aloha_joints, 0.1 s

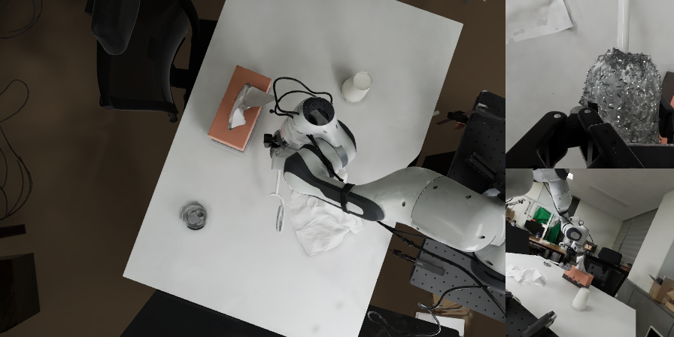R joints 34 45 -32 -99 52 137 42, 680 91 131, 9 19 -98, 93 33 15, 50. Camera 708 237 1269, 2 -5 -100, -91 -41 0
[0.589, 0.790, -0.559, -1.726, 0.902, 2.384, 0.732, 0.56]

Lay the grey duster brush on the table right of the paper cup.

[0.488, 0.687, -0.571, -1.806, 0.824, 2.278, 0.435, 0.10]
